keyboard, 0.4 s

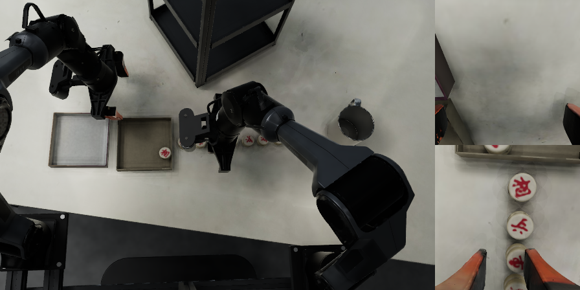R 66 812 239, -15 99 -3, -6 3 100, 35. L -147 829 351, 32 95 -2, 6 0 100, 100. Camera 858, 9 96 28, 100 -9 0

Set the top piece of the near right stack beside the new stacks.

R> a50 f1 s9 l1
